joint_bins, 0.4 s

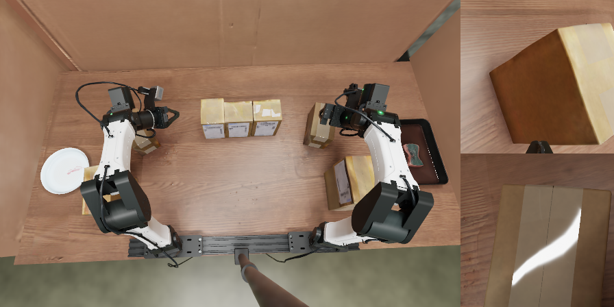R joints -15 96 75 -41 -15 -1, 414 -323 162, 53 8 -84, -15 -97 -19, 93. L joints 14 104 80 -40 48 11, 433 226 177, 46 -67 -58, -33 -74 59, 0. Camera 34 43 908, 32 0 -95, -3 -100 -1

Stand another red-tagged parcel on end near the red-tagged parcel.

128 132 128 131 127 128 255 128 128 128 128 128 128 0
